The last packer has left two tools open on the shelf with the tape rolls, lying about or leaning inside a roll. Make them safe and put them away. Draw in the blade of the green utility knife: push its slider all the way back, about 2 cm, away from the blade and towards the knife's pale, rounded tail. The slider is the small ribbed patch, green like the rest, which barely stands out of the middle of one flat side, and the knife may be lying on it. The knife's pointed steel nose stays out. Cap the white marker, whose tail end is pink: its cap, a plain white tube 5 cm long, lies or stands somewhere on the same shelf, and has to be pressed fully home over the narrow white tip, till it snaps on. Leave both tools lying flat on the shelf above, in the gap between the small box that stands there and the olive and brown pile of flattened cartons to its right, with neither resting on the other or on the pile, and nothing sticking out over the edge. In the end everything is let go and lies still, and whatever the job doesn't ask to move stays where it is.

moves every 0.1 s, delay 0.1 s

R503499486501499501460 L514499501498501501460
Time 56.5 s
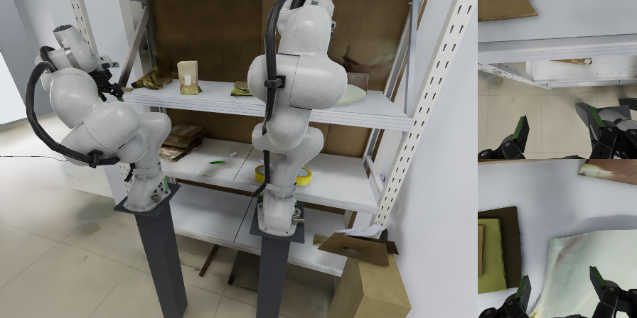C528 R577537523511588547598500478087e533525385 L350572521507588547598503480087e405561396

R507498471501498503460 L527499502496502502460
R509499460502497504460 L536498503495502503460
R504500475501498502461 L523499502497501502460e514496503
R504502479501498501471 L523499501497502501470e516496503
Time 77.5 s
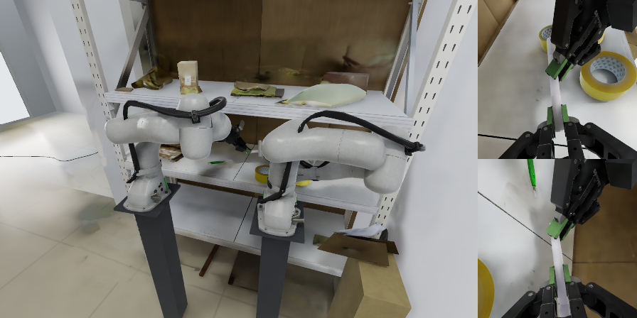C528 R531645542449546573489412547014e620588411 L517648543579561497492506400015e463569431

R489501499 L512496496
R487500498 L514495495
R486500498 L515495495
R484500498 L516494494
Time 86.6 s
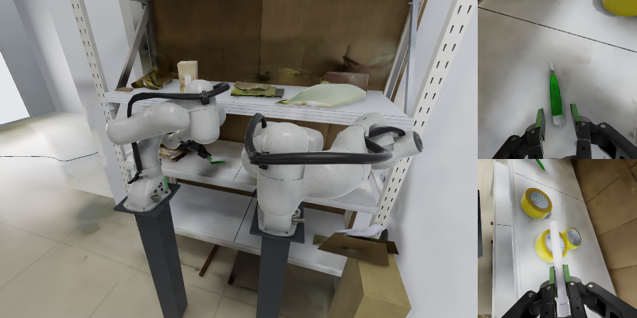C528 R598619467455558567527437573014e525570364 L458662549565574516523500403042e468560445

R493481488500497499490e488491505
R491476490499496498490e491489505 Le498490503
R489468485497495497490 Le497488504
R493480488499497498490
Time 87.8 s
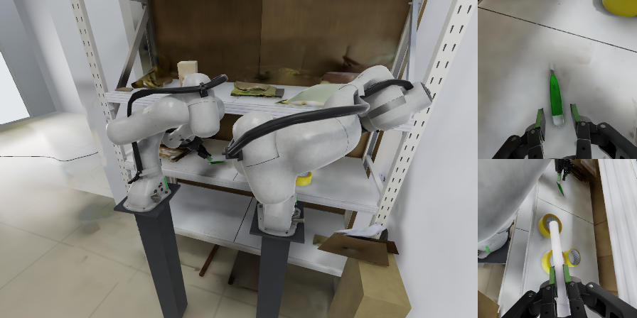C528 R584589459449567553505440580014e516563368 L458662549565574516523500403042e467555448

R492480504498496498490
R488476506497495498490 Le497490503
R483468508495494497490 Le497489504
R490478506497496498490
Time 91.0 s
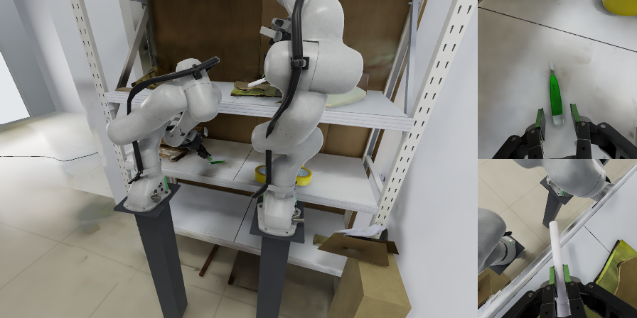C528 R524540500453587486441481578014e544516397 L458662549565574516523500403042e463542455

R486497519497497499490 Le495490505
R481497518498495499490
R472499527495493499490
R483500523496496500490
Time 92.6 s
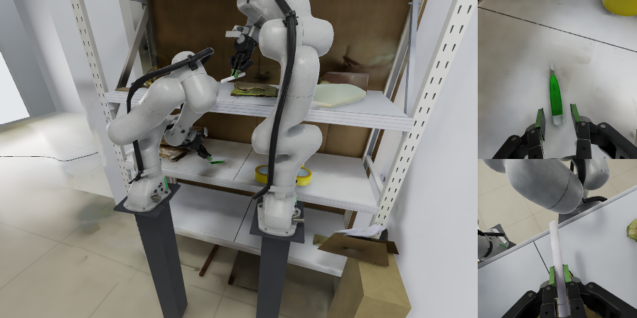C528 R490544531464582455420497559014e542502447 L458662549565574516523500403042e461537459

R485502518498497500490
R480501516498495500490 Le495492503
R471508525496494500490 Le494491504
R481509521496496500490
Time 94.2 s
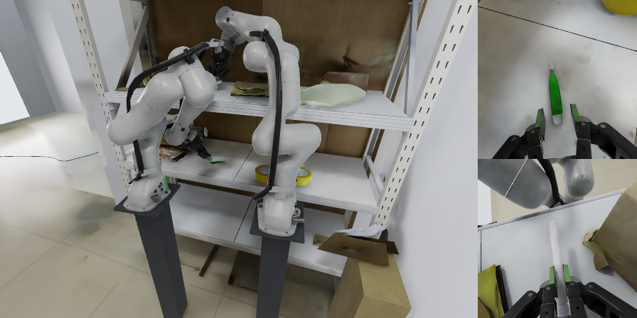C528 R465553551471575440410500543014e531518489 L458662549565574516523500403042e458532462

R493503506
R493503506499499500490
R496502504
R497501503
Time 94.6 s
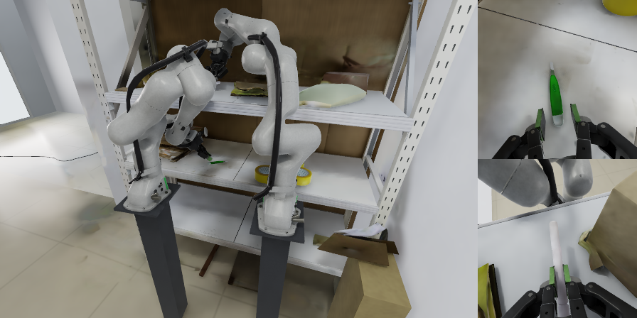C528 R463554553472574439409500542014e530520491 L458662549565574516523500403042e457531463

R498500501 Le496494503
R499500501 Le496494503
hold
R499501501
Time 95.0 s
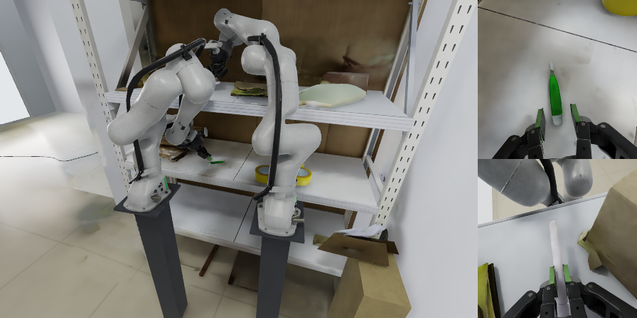C528 R463554553472574439409500542014e529521492 L458662549565574516523500403042e456530463

R499501501
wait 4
Le507510490
Le513521482
Le518529476
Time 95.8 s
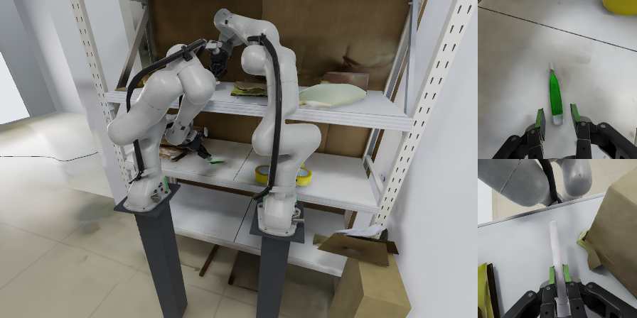C528 R463555553472574439409500542014e529521492 L458662550565574516523500403042e458533461

Le515530477
Le514530479
Le515535478
Le515541474
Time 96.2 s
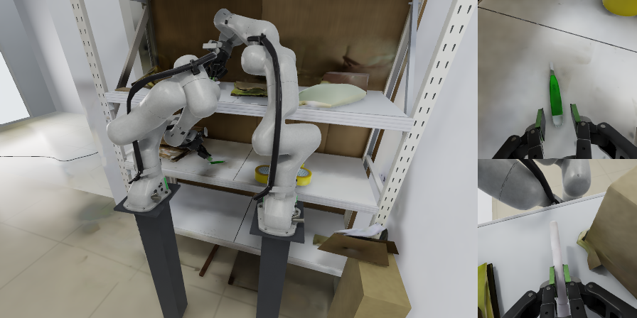C528 R463554553472574439409500542014e529521492 L458662550565574516523500403042e463543454

Le513542472
Le510542474
Le509543476
Le507545477
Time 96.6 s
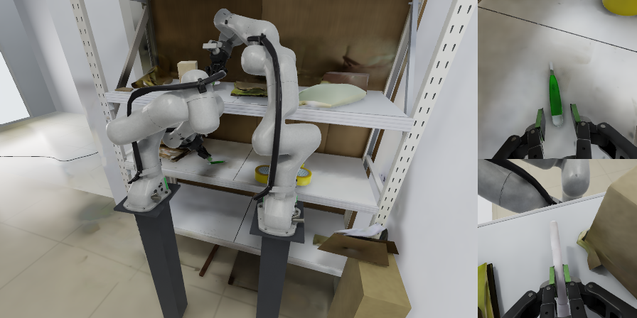C528 R463554553472574439409500542014e529521492 L458662549565574516523500403042e467555447

Le505547476
Le502547476
Le500547477
Le499539483
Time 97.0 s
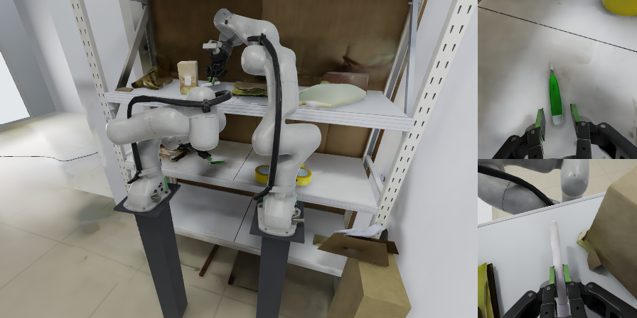C528 R463554553472574439409500542014e529521492 L458662549565574516523500403042e469567442

hold
hold
hold
hold
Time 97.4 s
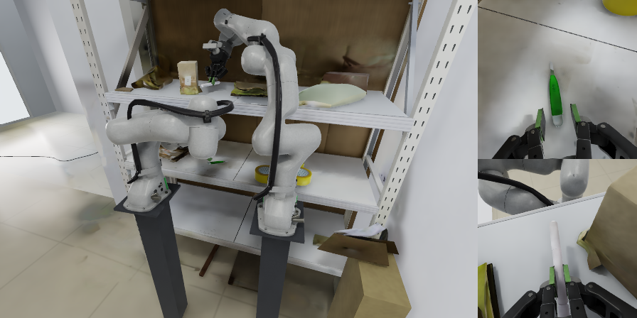C528 R463555553472574439409500542014e529521492 L458662549565574516523500403042e469573439

hold
hold
hold
hold
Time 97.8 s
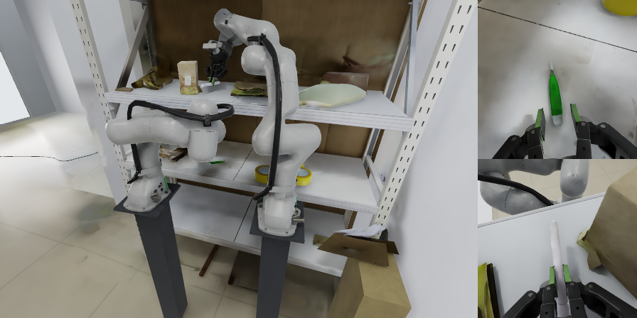C528 R463555553472574439409500542014e529521492 L458662549565574516523500403042e469575439

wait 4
R500509500 L500506501
R500516500 L499511501
R500519500 L500513502
R500511499 L500508503e503488511
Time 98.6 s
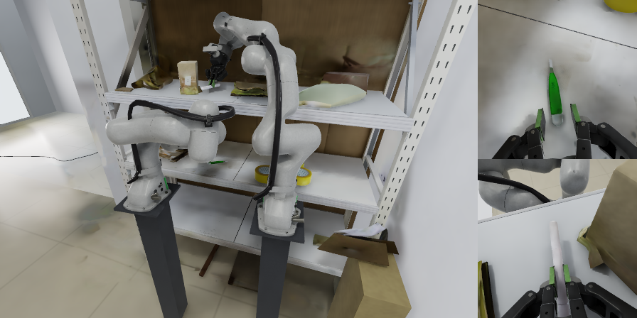C528 R463560554472574438409501542014e529521491 L457665549565574516523500403042e469575440

R500506499 L501507502e502484510
R500507499 L502508500
R500508499 L502509500
R501508499 L501508501
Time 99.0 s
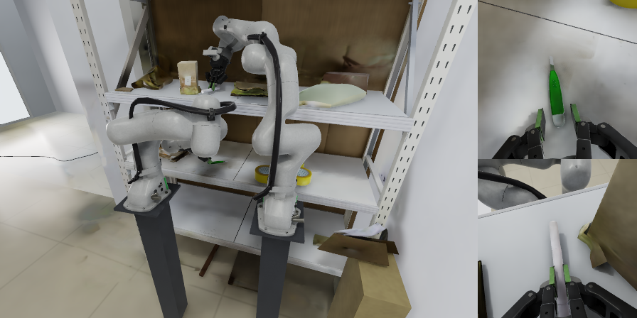C528 R463563553472574439409500542014e530520490 L458668550565574515523500403042e471572444

R501506499 L501507501e501489508
R501507500 L501508502e502486510
R501508500 L502506501
R501506500 L501505500
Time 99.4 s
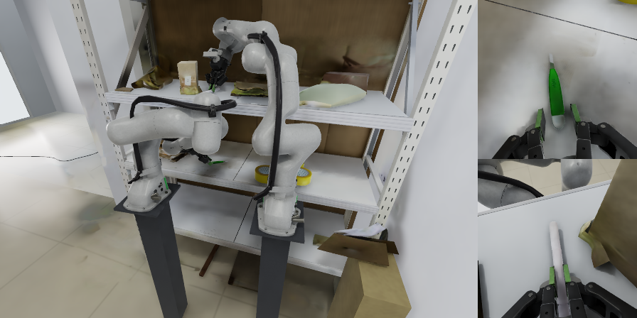C528 R463564553472574439409500542014e530519490 L458670550566573516524500403042e471570446

R501505500 L500505499
R500505500 L500505499
R501504500 L500505499
R501504500 L500505499
R500504500 L500505499
R500505500 L500505499
R501504500 L500505499
R500502500500500500516 L500502499500500502460
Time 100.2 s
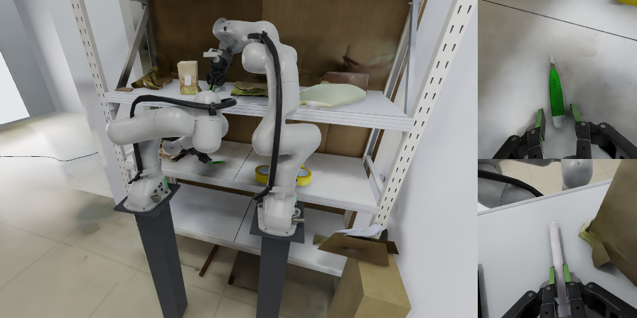C528 R463564553472574439409500542014e530519490 L458670550566573516524500403042e471570447

R500499500500500500516 L500499499500500502460
R500500500500500500516 L500499499500500502460
R501500500500500500508 L499500500500500501470e499493502
L499500500500500501479e500493504
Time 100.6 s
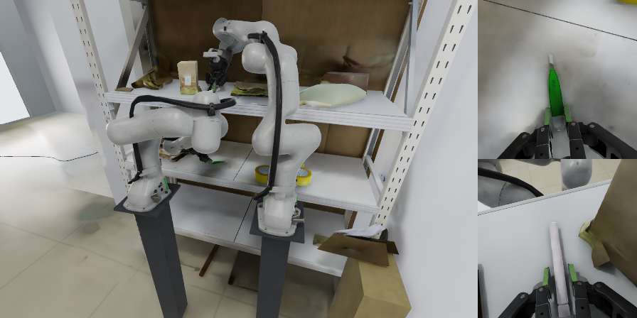C528 R463564553471574439409500542030e530519490 L459670550565574516524501403020e471569446

L499500500500500500480
L500500500500500500480
hold
hold
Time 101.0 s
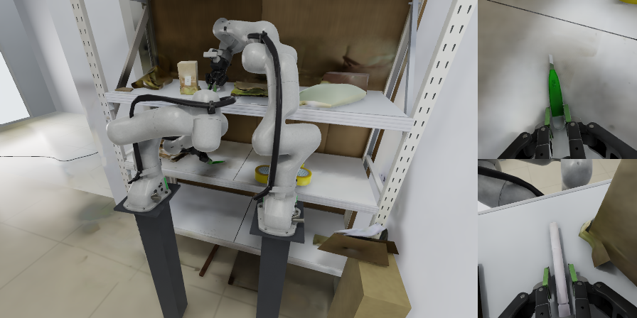C528 R463564553472574439409500542030e530519490 L458670550565574516524501403020e471568446

hold
hold
hold
hold
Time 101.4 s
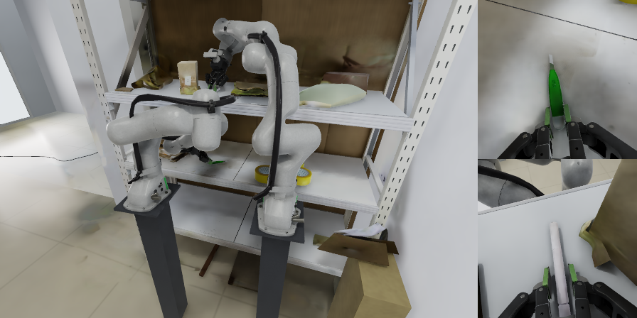C528 R463564553472574439409500542030e530520491 L458670550565574516524501403020e470567445

hold
R501479504 L506488501
R503459507 L512476503
R504465506499503498500 L523479494499501501490
R503489503497506495500 L529492484
R500504501496508495500 L532498482500501501490
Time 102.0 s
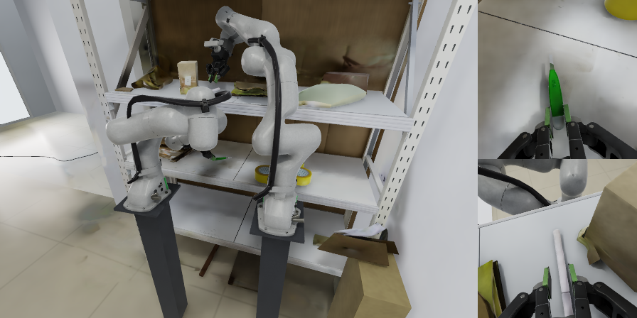C528 R465553555472574439411504546030e530522493 L467663548565575514522500402020e466564439

R499500501498505497500 L521498491e487488484
R502496500499505497500 L518497489500501500490e487486487
R502497499497507496500 L522495485
R503498499497508495500 L530494478500502500490
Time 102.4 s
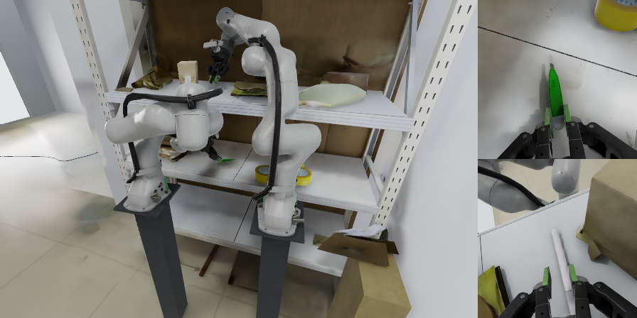C528 R466553555471574439416511554030e530522493 L477662543565575513520500402020e459559430

R501499500498506497500 L519496483
R501498500498506497500 L516495484
R502498499497508496500 L517494483501500498490
R503497500497508495500 L526492474
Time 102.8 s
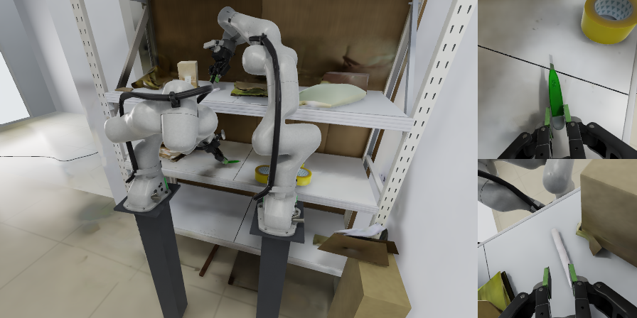C528 R467552555469573439423518561030e531521492 L485660535565575513518500402020e451555422

R501498500499505497500 L516494481e477487485
R500498500498505497500 L513492482501500500490e477486488
R502498500497508495500 L515490481501501499490
R503497500497509495500 L520489471501502499490
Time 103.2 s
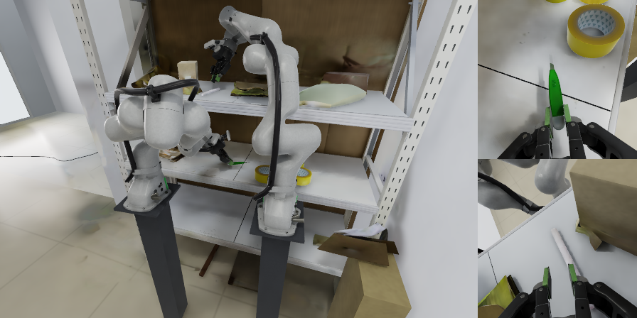C528 R468551555468573440430525567030e531520491 L493657527566574513517502401020e441551415

R501498499498506497500 L512493478
R500498499498506497500 L510491481501500499490
R502499500497508495500 L513488481
R503497500497509495500 L518484471501501499490e466483492
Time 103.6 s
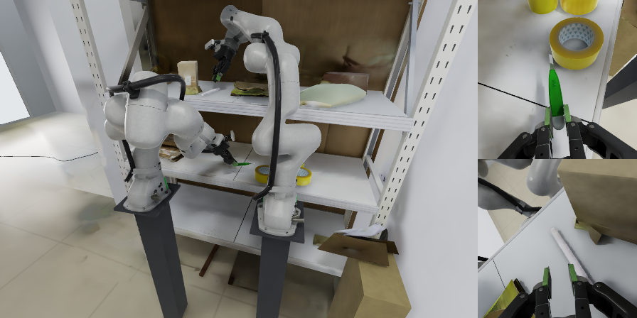C528 R470550555467573441440532573030e532518489 L499654518567573513516503401020e431547410

R501498500498506497500 L510490478e474486496
R501498500498506497500 L509488482500501499490
R502498500497508495500 L512485482
R503497500497509494500 L517481472500502500490
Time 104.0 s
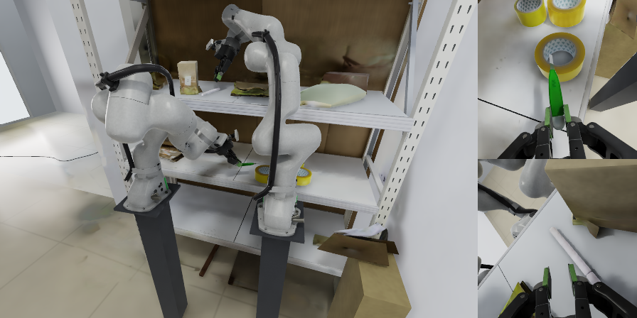C528 R471549554466573442450538578030e533517488 L505648509568573512514504401020e421542408

R501498499498506496500 L509487478
R501499500498506497500 L508487482501501500490
R502498500497509495500 L510483482
R503497500497510494500 L515477473500501500490e473483506
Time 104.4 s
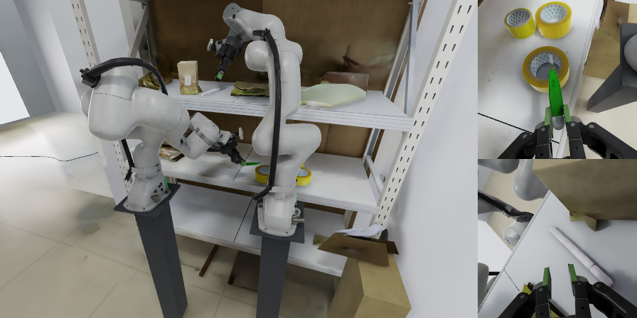C528 R472549554465574443462545581030e533516486 L510642500567573512511505401020e412539408

R501497499498506497500 L508485480e481484507
R500499500498506497500 L507485485500501500490
R502499501497509495500 L510481484
R503497500496510494500 L514474474
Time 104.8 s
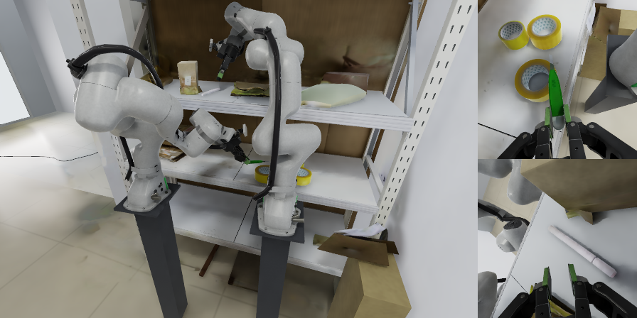C528 R474548554463574444474550583030e534515485 L514634492567573511510506401020e404534410

R501497499498506496500 L505485482500500500490
R501498500498506496500 L505484488
R502498500497509494500 L508477489500501499490
R504497500497511494500 L513467481
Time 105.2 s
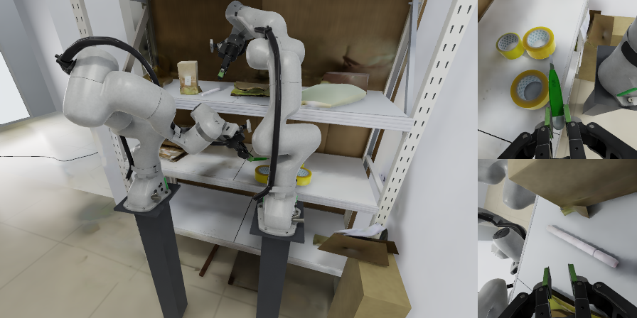C528 R475547554463575445488555583030e535514484 L518626486568572511509507401020e397531412

R503497499496510494500 L508469482499500498490
R503498499496510494500 L507469487
R502498500496510494500 L507469490e483490511
R503497500497511494500 L504468491499500499490
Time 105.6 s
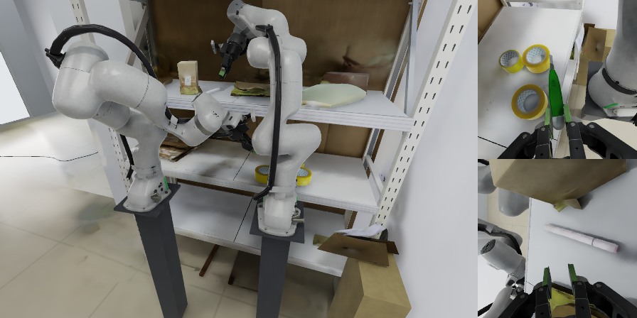C528 R477546554462575446506560580030e535513482 L522612480569571511509507401020e389527415

R503497500497511493500 L501467492499499497490
R502498500497510494500 L499469492
R502499500496510494500 L495469492499498498490
R503498500496511493500 L493468493499498498490
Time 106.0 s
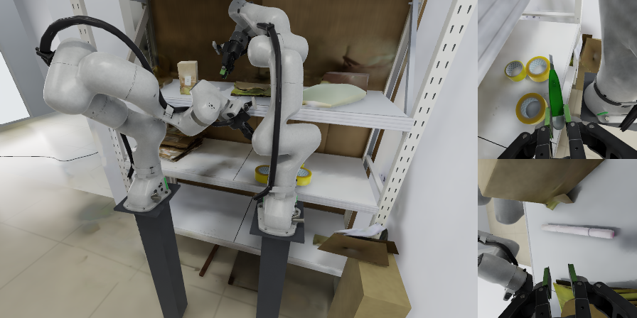C528 R479545554461576448524562574030e536512480 L523599478572569512511506401020e381527418

R502497500497509494500 L492471493499499498490
R502498500497509494500 L488473492499498498490
R502499500496511493500 L485471494499497497490
R502499500497510494500 L485473494499497497490e472529488
